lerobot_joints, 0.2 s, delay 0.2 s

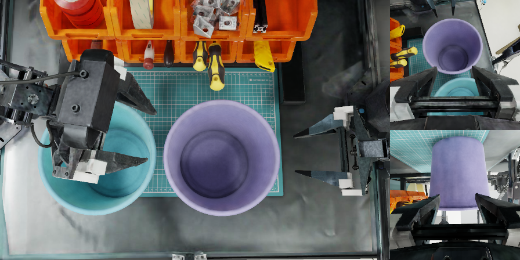R joints 55 -32 66 -78 47 -70, -115 -211 159, 0 86 -52, -100 1 1, 61. L joints -17 -16 13 7 49 -10, -103 65 324, -13 -70 -70, -99 17 1, 61. Camera -181 4 782, 18 -3 -98, -1 -100 2
{"right_j1.pos": 55.3, "right_j2.pos": -32.3, "right_j3.pos": 66.2, "right_j4.pos": -78.0, "right_j5.pos": 46.9, "right_j6.pos": -69.9, "right_grip.pos": 100, "left_j1.pos": -16.7, "left_j2.pos": -16.4, "left_j3.pos": 12.6, "left_j4.pos": 6.7, "left_j5.pos": 48.9, "left_j6.pos": -10.2, "left_grip.pos": 100}

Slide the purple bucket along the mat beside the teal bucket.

{"done": true}
